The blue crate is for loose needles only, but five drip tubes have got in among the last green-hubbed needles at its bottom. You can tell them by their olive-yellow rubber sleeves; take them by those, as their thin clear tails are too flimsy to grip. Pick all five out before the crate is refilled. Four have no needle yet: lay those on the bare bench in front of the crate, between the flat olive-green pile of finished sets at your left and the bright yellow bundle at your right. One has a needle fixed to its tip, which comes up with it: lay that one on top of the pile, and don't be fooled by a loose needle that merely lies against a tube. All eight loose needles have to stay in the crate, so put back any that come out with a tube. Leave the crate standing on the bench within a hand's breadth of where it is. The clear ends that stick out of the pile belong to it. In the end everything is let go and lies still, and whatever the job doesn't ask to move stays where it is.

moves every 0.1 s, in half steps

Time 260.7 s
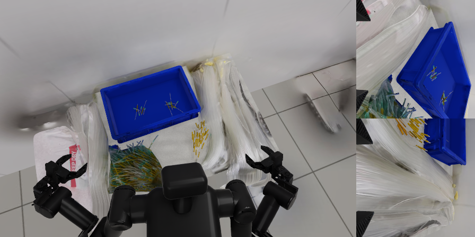C567 R605788324461555574589502545103e580769210 L364787309536558573589501455103e412772220

L504500515502500498500e499502506
L520500553505498492500e499508524
L543500601508496483500e501516548
L570494647510498479500e502522573
L595486676511498477500e502522591
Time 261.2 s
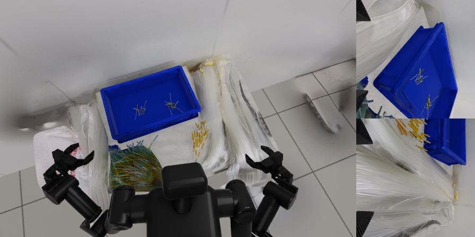C567 R605788324461555574589502545103e580769210 L373788331539550577591492459103e413774230

L617476690509500475500e504518603
L636468684504504478500e506510611
L648462670500506484500e505502613
L650458648495506489500e508494610
L640460618492506495500e507488599
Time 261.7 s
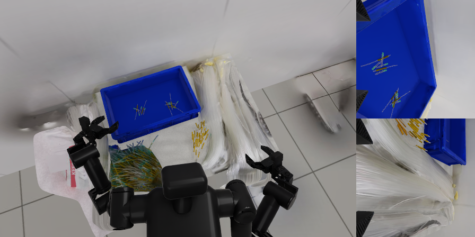C567 R605788324461555574589502545103e580769210 L402784369545545577589478460103e414776253

L621462588494508501500e507484583
L592470559496508504500e505486563
L556480535498504504500e502490538
L524490515e500494516
L506496503
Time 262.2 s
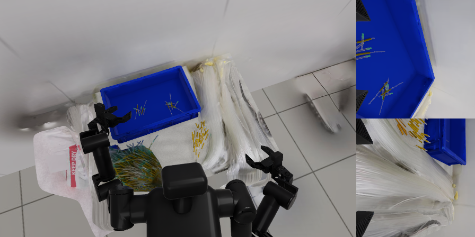C567 R605788324461555574589502545103e580769210 L422779383548549573588477458103e415774266

hold
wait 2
L499510510498498500500e503498508
L496536534492488501500e515498526
L499570562483478504500e535496548
L511596580477474507500e551492568
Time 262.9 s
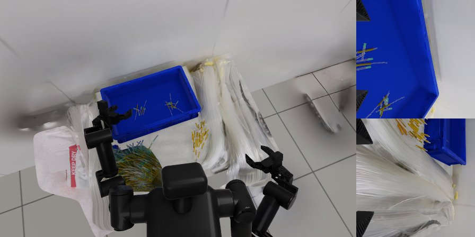C567 R605788324461555574589502545103e580769210 L419789391536556574593478471103e419773272

L527604584472472513500e561484581
L542602577470476519500e567476586
L549582566473482525500e567468582
L547558550477486528500e560466571
L540534535483492524500e548468554
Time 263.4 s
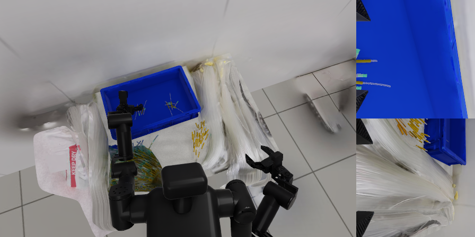C567 R605788324461555574589502545103e580769210 L425811405509577564600493494103e433768289

L528514521490496517500e532478534
L515502510495500508500e514490516
L506500503
hold
hold
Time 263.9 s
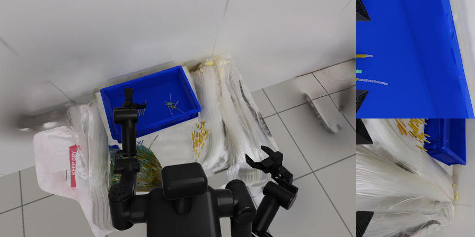C567 R605788324461555574589502545103e580769210 L428813408503580560600500495103e437765294

hold
L500506500500500500460
L502508502500500500460
L502510502500500500460
L500510502500500500460
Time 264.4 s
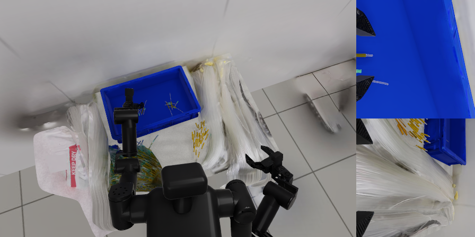C567 R605788324461555574589502545103e580769210 L429814408503580560600500495062e437765294

L500508502500500500460
L500510500500500500460e482500496
L500510500500500500473e480500496
L490510499500498502486
L496510500500500500495
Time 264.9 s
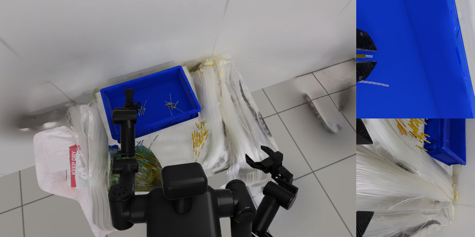C567 R605788324461555574589502545103e580769210 L428816409503580560600500495017e435765293

L502512498
L500512498
L500512500e484500496
L500512500e480498496
L490510499
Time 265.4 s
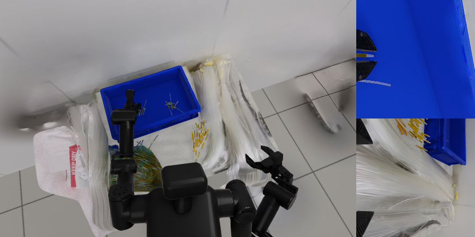C567 R605788324461555574589502545103e580769210 L429818409503580560600500495016e433765292

L496506500
L500506498
hold
hold
L500504498
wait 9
L500502498500500500484
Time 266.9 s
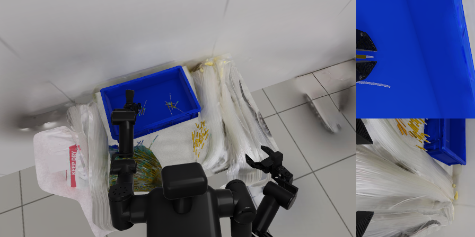C567 R605788324461555574589502545103e580769210 L428819409503579561600500495016e433765292

L500502498500500500484
L502502498498500500490
L504502498
L504502498
L504502498
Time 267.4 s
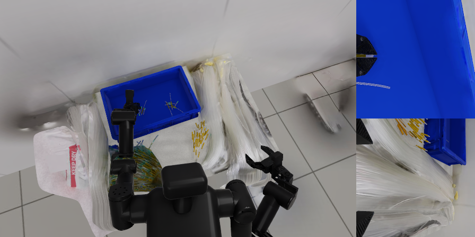C567 R605788324461555574589502545103e580769210 L428818409503579561600500495004e432765292

L504490498
L504478498
L502468502
L501458508
L499458510
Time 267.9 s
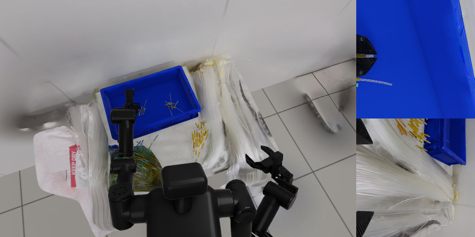C567 R605788324461555574589502545103e580769210 L429815407503581559600500495004e432764293

L497470510e484494502
L497482510e484496500
L489486509
L497486510
L499486510
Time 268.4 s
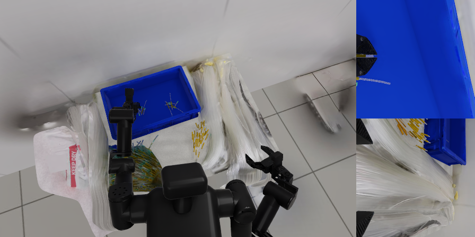C567 R605788324461555574589502545103e580769210 L429814407503581559600500495004e431763293

L497486508
L497486508
L499486508
L499488508
L499488508
L499488508
L499488508
L499488508
L499488508
L497492506
L498494502
L498498502
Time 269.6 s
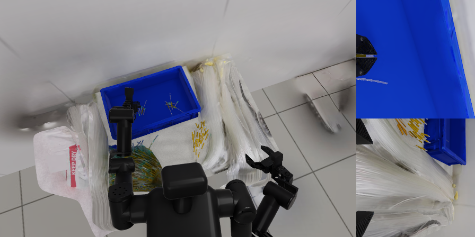C567 R605788324461555574589502545103e580769210 L429812409503580560600500495004e430763294

L498498500
hold
hold
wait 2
L508484505504504498497e492500497
L538440518515520494497e472496495
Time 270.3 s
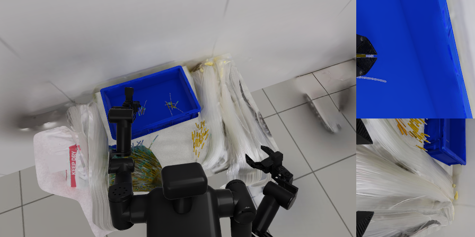C567 R605788324461555574589502545103e580769210 L431809409507578562600498492004e428763293

L582388519525542489497e447488490
L625358494530562487497e423480485
L662360442525578489497e410472480
L679392375515588492497e406466473
L671436318501590494497e411462470
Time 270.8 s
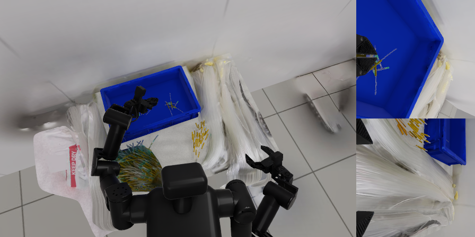C567 R605788324461555574589502545103e580769210 L472779392558563552572490432004e411758288

L638474292490582497497e423462469
L594496311488564499497e439468473
L548504375490540501497e462478482
L514504449496516502497e485490492
L501500492
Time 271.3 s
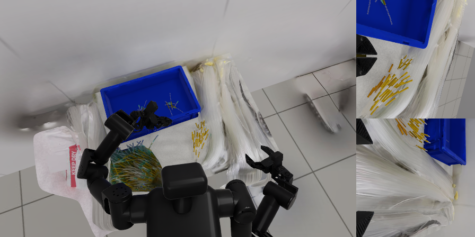C567 R605788324461555574589502545103e580769210 L489778360574564521540483410004e400752284

hold
hold
hold
L532562467489502505497e521526494
L600690380466510512497e567580477
L593664386469512509497e559568478
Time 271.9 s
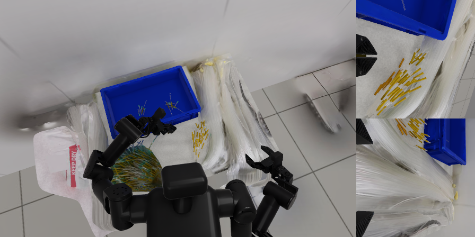C567 R605788324461555574589502545103e580769210 L499797349571570511539475411004e406759282

L618676328461516508497e577580462
L602648346471512511497e575570460
L581598368475514503497e552548468
L524522466494504499497
hold
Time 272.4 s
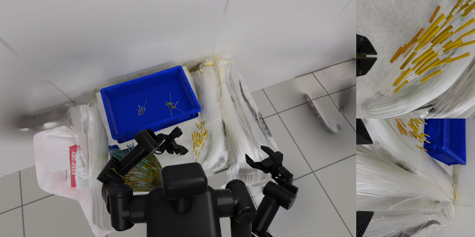C567 R605788324461555574589502545103e580769210 L514820325567574494534462414004e417770276

hold
hold
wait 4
L500492502500500500524
L500486500500500500524
L500486500500500500519
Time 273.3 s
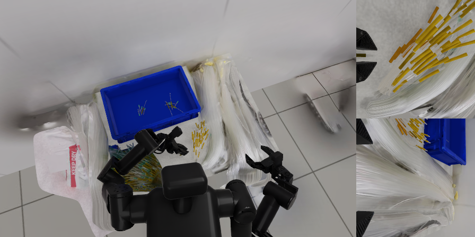C567 R605788324461555574589502545103e580769210 L515819326567574494534462414022e417770276

L500494500502500500507
hold
hold
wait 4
L500498504500498500500e500500500
L496494514502494500500e498498504
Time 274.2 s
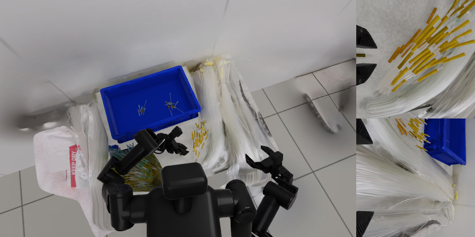C567 R605788324461555574589502545103e580769210 L514818326567574495534463414026e417770276

L491486527504492500500e491492507
L485478541506488499500e487488511
L480470556508482499500e481484512
L473464565508478499500e478480514
L468454573510476499500e476476515
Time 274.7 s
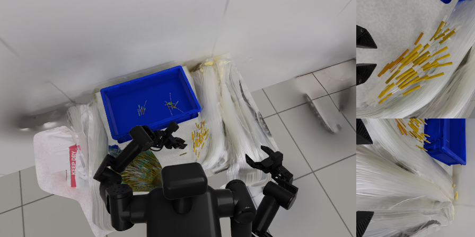C567 R605788324461555574589502545103e580769210 L511811337568573509546468418026e413767278

L461448578510474499500e474474515
L457440578510472499500e472472513
L451436577508470499500e472472513
L448432573508470497500e473472511
L446430568508470499500e473472509
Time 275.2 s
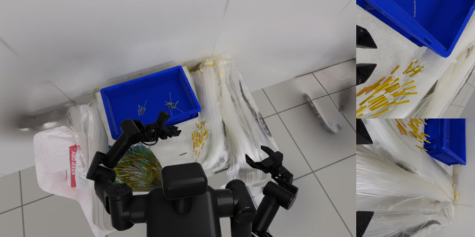C567 R605788324461555574589502545103e580769210 L501798354564571530564472428026e407761281

L445432560506472499500e475472509
L448436552504476498500e479474510
L449444543504478500500e481476508
L460452534502482500500e485480506
L469462523502488500500e489486505
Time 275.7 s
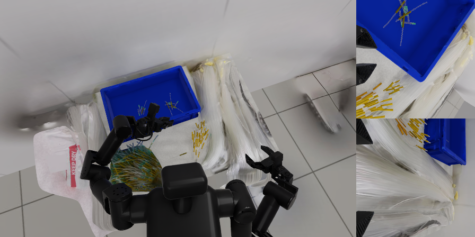C567 R605788324461555574589502545103e580769210 L489782365556569545578474443026e402755283

L480476516502492500500e494492503
L491490507e496496500
hold
hold
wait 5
L501502506498498498500e504500502
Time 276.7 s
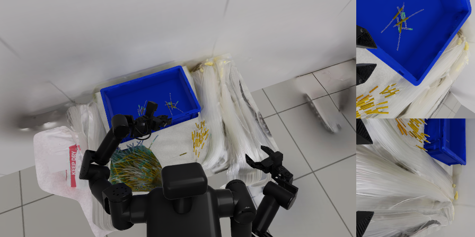C567 R605788324461555574589502545103e580769210 L487780367555569547580474445026e402754284

L505506529498492496500e513502512
L512516558496482496500e528506523
L515528582492474495500e542506535
L517540597491470495500e555506544
L516550604490464499500e563504547
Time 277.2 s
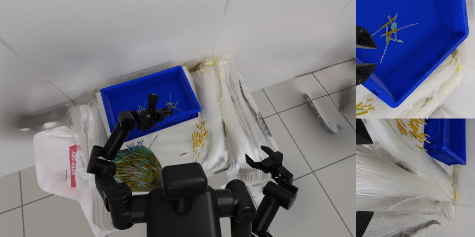C567 R605788324461555574589502545103e580769210 L488787386546570555588469465026e410755290

L519560601489462505500e571500550
L518568593489462509500e577494551
L513568582490464513500e579490549
L506564569492466515500e577486545
L501554559494468517500e574482539
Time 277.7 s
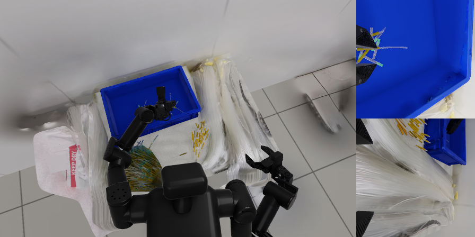C567 R605788324461555574589502545103e580769210 L489803406522577560597475497026e427754301

L495544546496472520500e569480534
L494530534498478518500e557482527
L495518524500484516500e542484519
L496508514501490510500e527490511
L502502504e512496503
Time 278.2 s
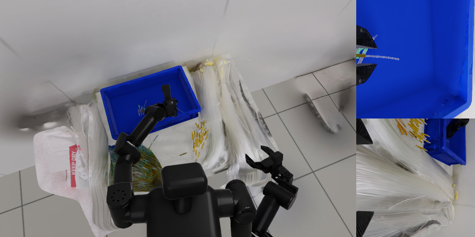C567 R605788324461555574589502545103e580769210 L487810414499579561598489515026e439750307

hold
hold
hold
hold
L502504500500500500487
L502508500500498500487
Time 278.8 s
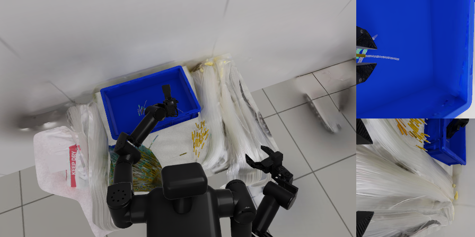C567 R605788324461555574589502545103e580769210 L487810414499579561598489516020e439750307

L502510500500498500490
L502512500
L500512500
L500510500
L502510498e495492506
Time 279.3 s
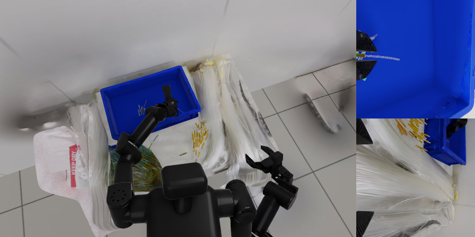C567 R605788324461555574589502545103e580769210 L488813414499579561598489517014e440750307

L502512498e495490506
L494510503
L494508503
L498510500
L500510500
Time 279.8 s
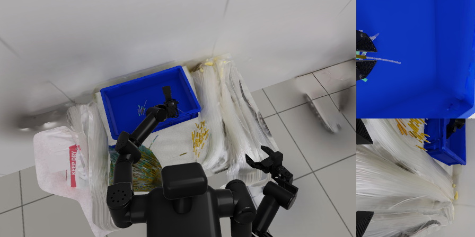C567 R605788324461555574589502545103e580769210 L487815414498579561598489517014e440749307

L502508498
L500506498
hold
Le498494504
Le498492504
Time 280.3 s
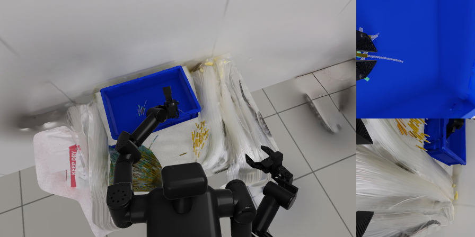C567 R605788324461555574589502545103e580769210 L488816414498579561598489517014e440749307

L496498504
L498498504
hold
hold
hold
hold
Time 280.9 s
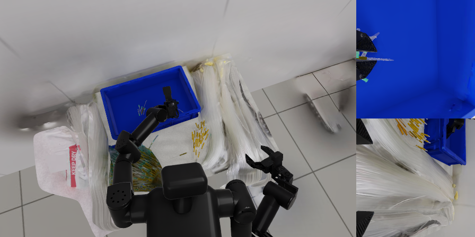C567 R605788324461555574589502545103e580769210 L488816414498579561598489517014e440748308

L500500500500498500486
L500500500500498500486
L500500498500500500492
hold
hold
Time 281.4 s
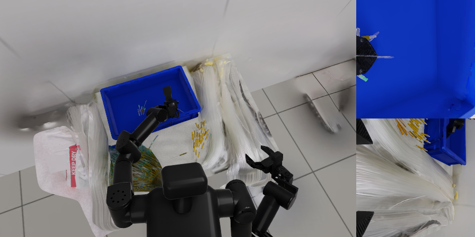C567 R605788324461555574589502545103e580769210 L488815414498579561598489517000e440748308

hold
L498490498
L498478500
L500468502
L500464504
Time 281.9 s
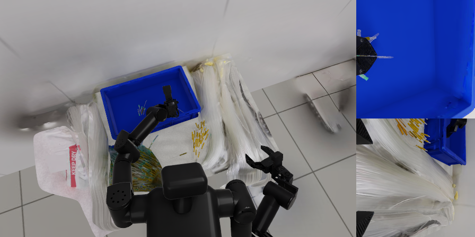C567 R605788324461555574589502545103e580769210 L488812414498579561598490517000e439748308

L500470504
L500484504
L500494502
hold
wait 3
L498498502500500500527
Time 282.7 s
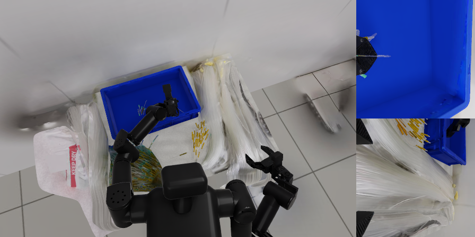C567 R605788324461555574589502545103e580769210 L488809414498579561598489517002e438747308

L500498502500500500527
L500498502500500500522
L500500500500500500508
hold
hold
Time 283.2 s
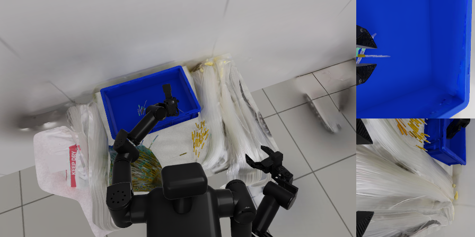C567 R605788324461555574589502545103e580769210 L488809414498579561598489517026e438747308

hold
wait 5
L503506490494500495487
L504510482491500493487
L500512480491502493490
L502510480493502493500
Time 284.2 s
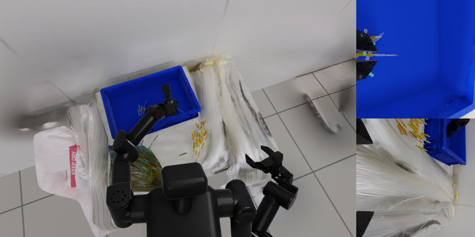C567 R605788324461555574589502545103e580769210 L489810411501582557598486517014e437747308

L499508488494500495500
L501508488494500497500
L502508486494500497500
L502510486494500495500e486494500
L499510488494502495500e484492502
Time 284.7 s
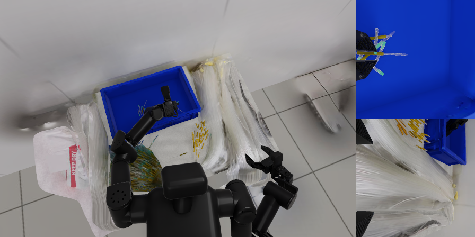C567 R605788324461555574589502545103e580769210 L490813407506585552597482518014e435748307

L495504493
L499502494496500498500
L501506490
L499506492496500498500
L499504494
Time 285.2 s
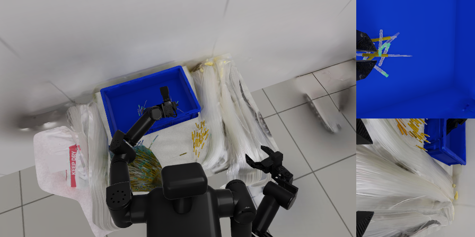C567 R605788324461555574589502545103e580769210 L490814405508586550597481517014e434747307

L498506500
L500508500
L500512500
L502512500e498492504
L500512500e497490506
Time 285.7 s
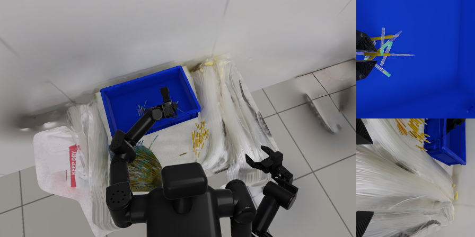C567 R605788324461555574589502545103e580769210 L491816405509587549596480518014e434747307

L496508504
L496508504
L500510502
L500506500
hold
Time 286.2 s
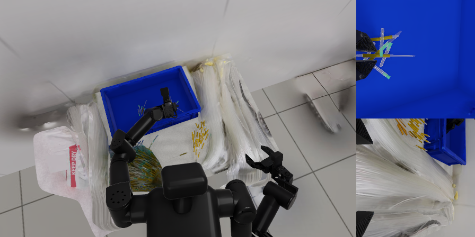C567 R605788324461555574589502545103e580769210 L490817405508586549597481517014e434747308

hold
hold
hold
L500502502500500500486
L500500502500500500486
L500500500500500500492
